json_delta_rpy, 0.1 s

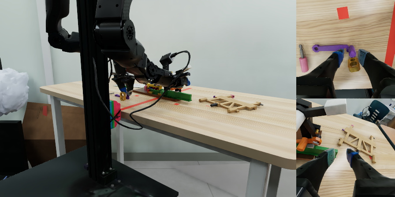R 301 -160 86, 93 -23 -29, -12 -93 35, 21. L 228 83 27, 25 -1 -97, -9 -100 -1, 28. Camera -400 -547 230, 75 61 -25, 63 -77 0

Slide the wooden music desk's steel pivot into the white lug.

{"right": {"grip": 0.21}, "left": {"position": {"x": -0.2, "y": -0.8, "z": -1.5}, "rotation": {"roll": -0.2, "pitch": 0.1, "yaw": 0.2}, "grip": 0.25}}
